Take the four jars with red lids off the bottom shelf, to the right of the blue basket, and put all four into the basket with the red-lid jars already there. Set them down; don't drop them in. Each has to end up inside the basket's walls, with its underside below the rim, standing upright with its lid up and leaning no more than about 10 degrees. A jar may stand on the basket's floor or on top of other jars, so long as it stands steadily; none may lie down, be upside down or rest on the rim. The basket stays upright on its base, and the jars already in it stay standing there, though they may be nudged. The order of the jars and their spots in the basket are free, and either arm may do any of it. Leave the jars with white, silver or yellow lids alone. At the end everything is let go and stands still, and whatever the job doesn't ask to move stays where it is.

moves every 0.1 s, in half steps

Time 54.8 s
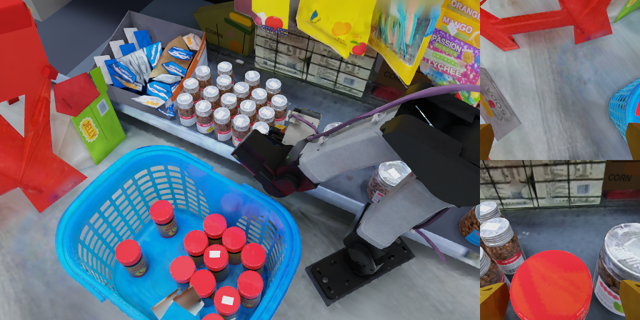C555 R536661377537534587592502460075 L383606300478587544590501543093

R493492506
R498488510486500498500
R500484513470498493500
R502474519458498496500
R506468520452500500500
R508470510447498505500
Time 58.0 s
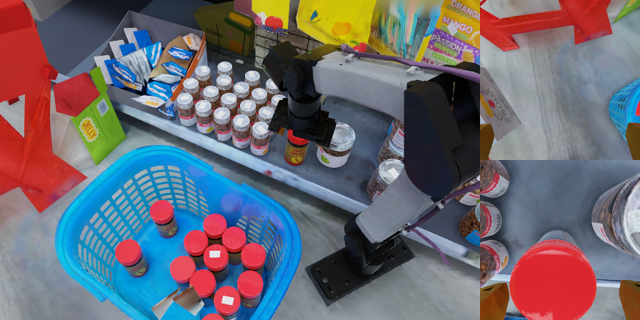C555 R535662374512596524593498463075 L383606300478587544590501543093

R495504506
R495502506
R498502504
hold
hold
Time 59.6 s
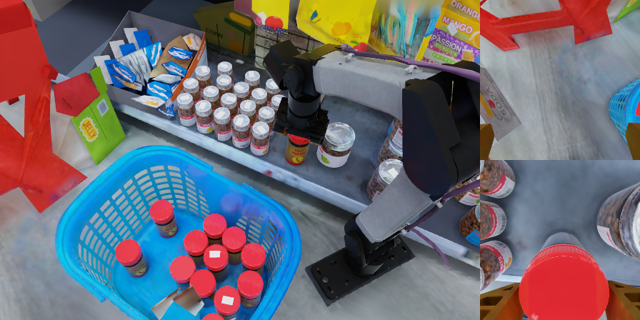C555 R534661376510596525594499466050 L383606300478587544590501543093

R494414576545488498490
R505426586555482490490
R512436594560478484490
R519438599564476476490
R525442595563478472490
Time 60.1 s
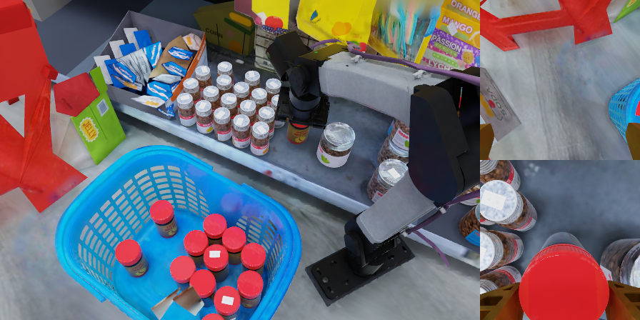C555 R535658385512589544598498479050 L383606300478587544590501543093

R528440594564480465490
R529434595567480465490
R533428592568484461490
R536420589568488461490
R541412583567492458490
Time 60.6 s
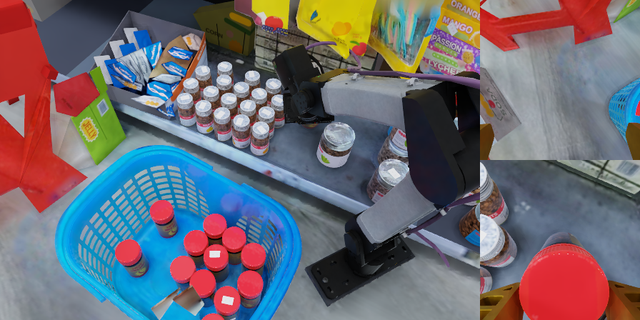C555 R541660393520576562598480493050 L383606300478587544590501543093

R544404577568496456490
R552396565569502455490
R556390556569506455490
R563382544566512456490
R567376535566518456490
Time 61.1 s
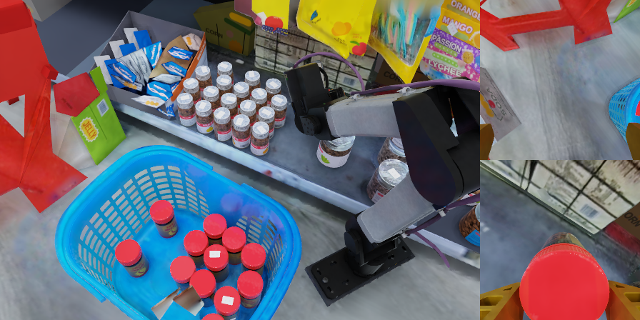C555 R552659399535552578587450494050 L383606300478587544590501543093

R573376522563524454490
R578378512558528454490
R586386500551536455490
R590392491546540457490
R593402483540544461490
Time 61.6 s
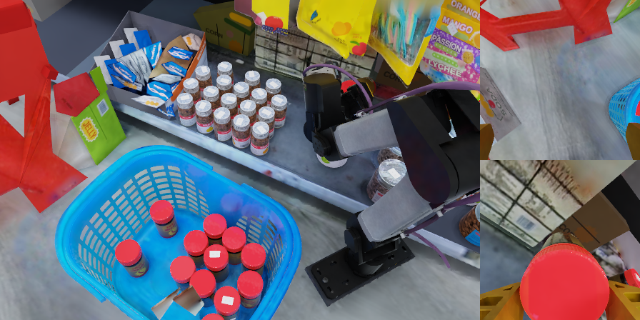C555 R567651399556526579565427478050 L383606300478587544590501543093

R593412479533548462490
R591418493529548465490
R589420508526546468490
R578438531521538474490
R565450550519530478490
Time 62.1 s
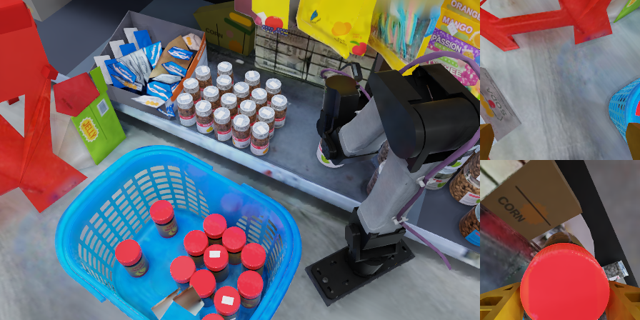C555 R585651398577512563537412471050 L383606300478587544590501543093

R547450561520522485490
R554448555526522490490
R567444546532526493490
R572444539534528493490
R576446521533530495490
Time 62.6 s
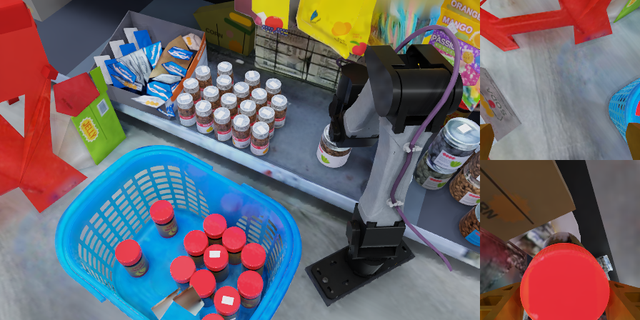C555 R598652407586507551525408469050 L383606300478587544590501543093

R573446505534528498490
R566446495534526498490
R557450491533522500490
R544454491531518499490
R534454493529516498490
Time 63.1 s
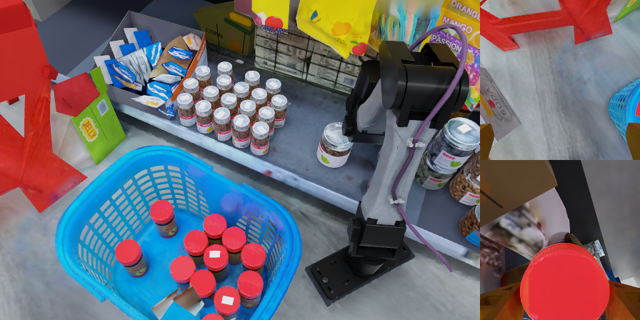C555 R609651404592505540520409464050 L383606300478587544590501543093

R530454496529514498490
R525456498529512500490
R523460497527512499490
R521462497525512498490
R524462496525512498490
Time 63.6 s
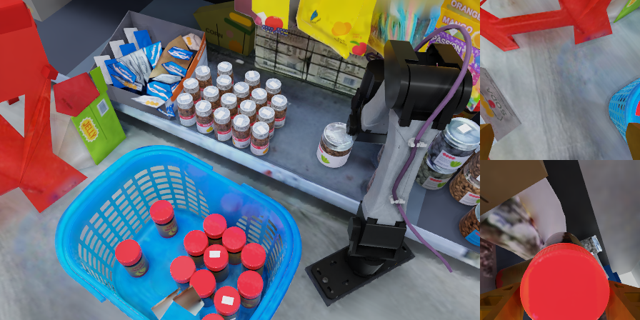C555 R612650403593504537519409463050 L383606300478587544590501543093

R525464494525512498490
R525464494523512497490
R519464498523510497490
R513466501523508497490
R509464504523508497490
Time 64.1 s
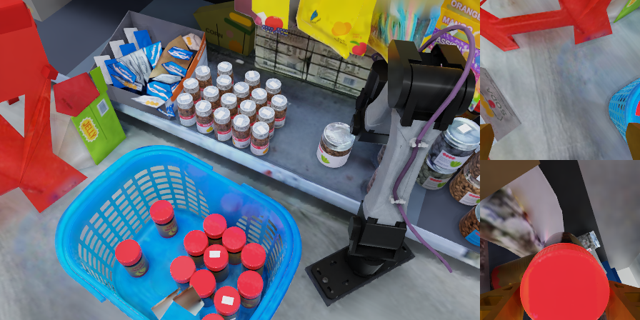C555 R615650401594504534518409462050 L383606300478587544590501543093

R507466503523508497490
R507464503523508497490
R507464503523508497490
R507466503523506497490
R505470504521504498490
R501480503515500500490
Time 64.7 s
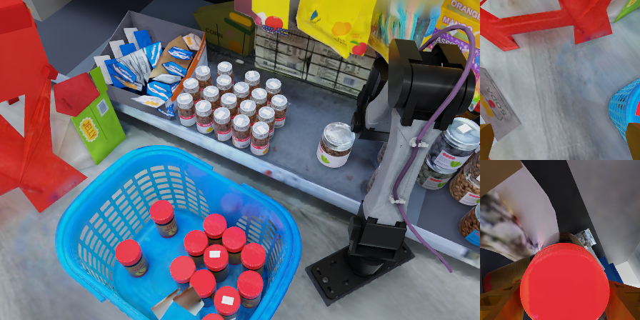C555 R616648401595501531515411456050 L383606300478587544590501543093

R500486504511500501490
R499488506509498500490
R499490506506498501490
R499492506
R499494506
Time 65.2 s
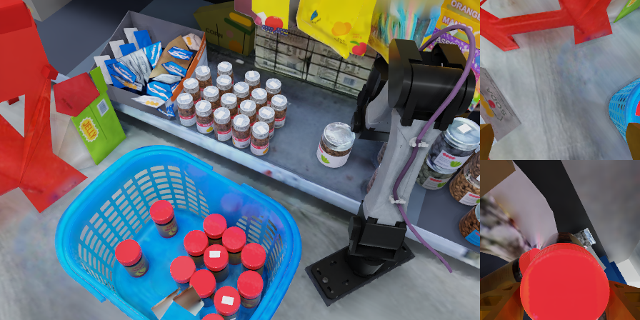C555 R616647401595500531515413453050 L383606300478587544590501543093

R499494506
R499494506
R506494501500500500490
R512496497
R521496492500502500490
R526498487500504500490
R532498482499506502490
R539498476499508502490
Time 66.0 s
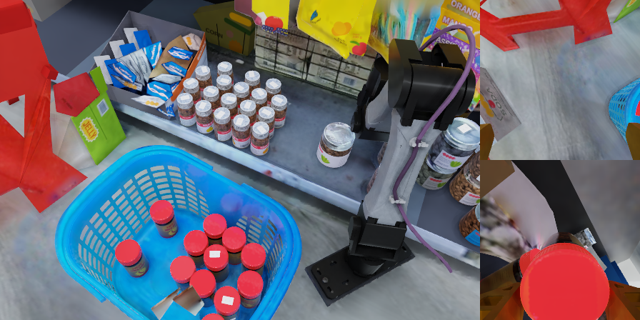C555 R616647401595501531516413453050 L383606300478587544590501543093

R546500472499508502490
R549498470497510501490
R550498468497510501490
R550498468497512501490
R550498468497512501490
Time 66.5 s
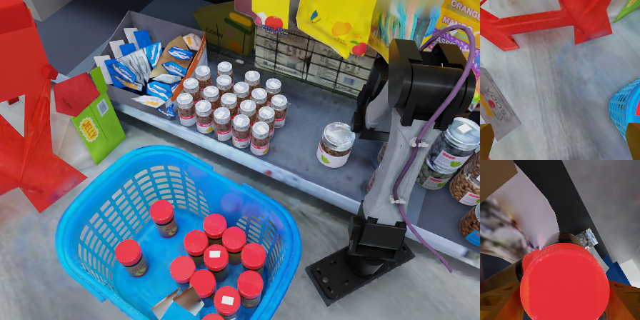C555 R616647401595501532517414452050 L383606300478587544590501543093

R550500468495512502490
R550504468494512504490
R551506466493512506490
R549506465493512506490
R549506465491512505490
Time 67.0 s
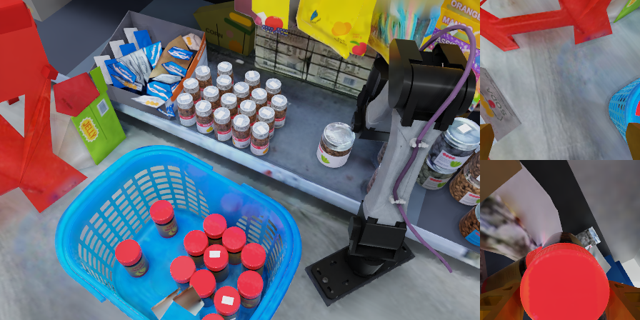C555 R616649401595503532518414453050 L383606300478587544590501543093

R549510465489512506490
R500500500500500500490
hold
R502500496
R500500496
R498500495
R499500493
R497500492
R496500489
R494500489
R493500486
R491502485
R492500483
R490502482
R489502480
R488500483504498500490
R488500483508496502490
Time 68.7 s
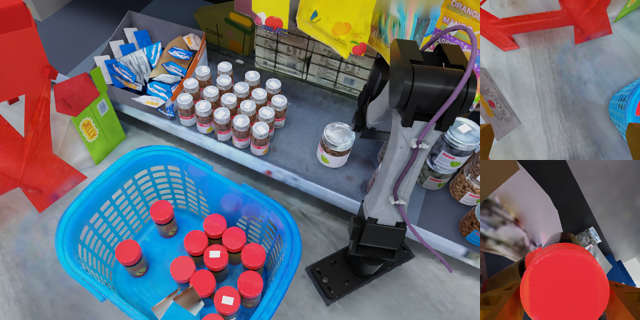C555 R616648401595503532519415451050 L383606300478587544590501543093

R487500485513494501490
R485502489517492501490
R483504490520488500490
R483508490519488502490
R480516491517484501490
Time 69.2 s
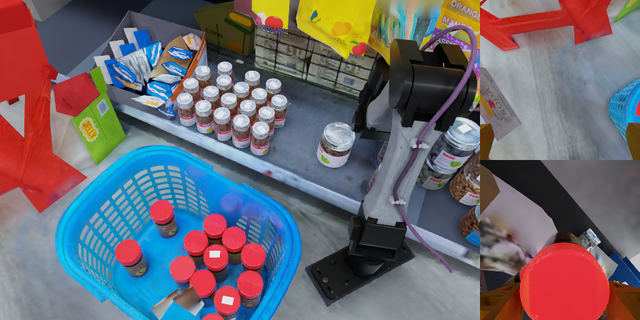C555 R616644402594498533519424438050 L383606300478587544590501543093

R479524493513484501490
R479530493508482502490
R479532493505484502490
R480534491499486502490
R480534491496488500490
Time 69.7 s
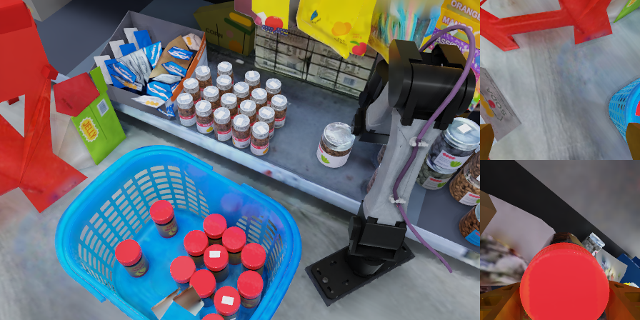C555 R615642402593493536522432430050 L383606300478587544590501543093

R483538490491488500490
R483538490487488500490
R483538490487490500490
R483536490487490500490
R484532491488492501490
